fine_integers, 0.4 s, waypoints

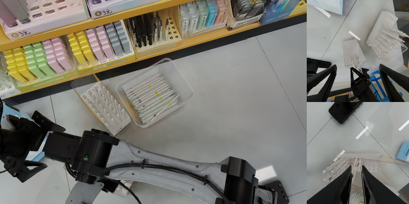R 191 121 142, -20 22 -96, 68 73 3, 24. L 300 212 201, -6 -40 -91, 68 -69 26, 98. Camera 150 -3 792, 30 -10 -95, -30 -95 0
19083,12133,14242,-10511,-26693,-1915,2445,29951,21182,20068,25771,9899,-2933,9763

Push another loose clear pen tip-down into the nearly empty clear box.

19128,12117,14050,-10529,-26723,-1848,2612,29942,21174,20072,25770,9910,-2920,9796
